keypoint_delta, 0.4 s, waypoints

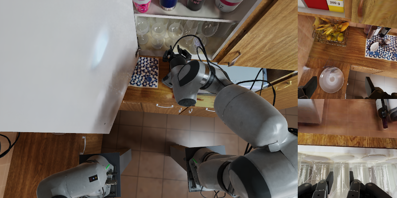R 128 875 430, -5 47 88, -100 -1 -6, 34. L -533 736 152, -4 88 47, 100 0 8, 89. Camera 1496, 0 98 19, 100 0 0

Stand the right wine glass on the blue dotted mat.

R497509546504500501495500501
